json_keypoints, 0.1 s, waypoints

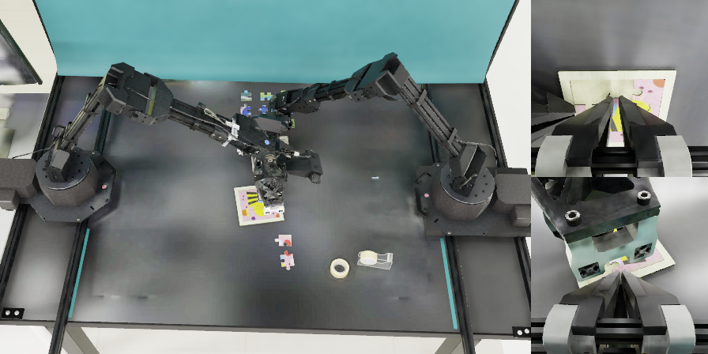R 41 10 15, -89 21 -41, 23 97 1, 0. L -8 -9 14, 0 1 -100, -98 -19 -1, 4. Camera -773 -23 1254, 56 1 -83, 3 -100 0
{"right": {"points": [147.7, -14.7, 63.9, 38.8, 0.7, 14.9, 43.4, 20.2, 15.0]}, "left": {"points": [-8.4, -10.8, 134.0, -19.7, -11.3, 13.9, 3.6, -6.9, 14.1]}}

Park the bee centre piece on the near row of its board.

{"right": {"points": [148.7, -18.8, 58.3, 40.9, -3.2, 7.0, 45.6, 16.2, 6.9]}, "left": {"points": [-10.9, -12.1, 146.0, -19.7, -15.0, 25.9, -0.1, -11.3, 26.1]}}
